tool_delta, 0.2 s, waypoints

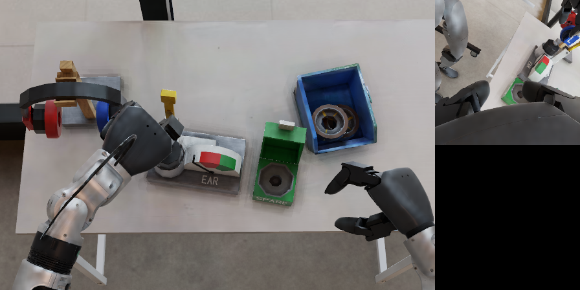R 171 877 226, -81 58 -2, -32 -42 85, 37, tips -26 63 129, -27 109 126, -56 47 56. L -110 893 330, -9 90 42, 86 -14 49, 50, tips 13 48 127, 12 107 132, 44 34 51. Camera 1029, 0 94 34, 100 0 0

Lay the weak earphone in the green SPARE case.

R498499499500501500505i500498500 L498501504507493503507t500501500i500499500
